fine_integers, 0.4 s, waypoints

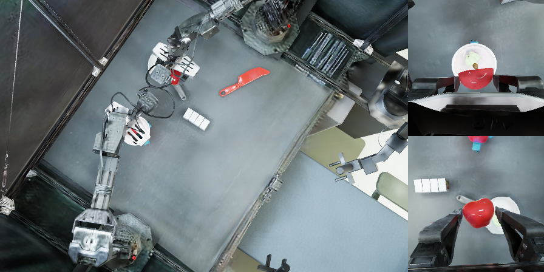R 167 -97 142, 0 41 -91, 100 0 0, 55. L 172 120 178, 0 -1 -100, -98 18 0, 51. Camera -99 117 1417, 5 -9 -99, -83 -55 0
16709,-9747,14197,-19864,-19923,-4176,5499,17183,12036,17809,20100,-24037,198,5127

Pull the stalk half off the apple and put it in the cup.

21948,-10263,12465,-20620,-20281,-3156,1454,17468,12398,14311,20117,-24071,-88,1167
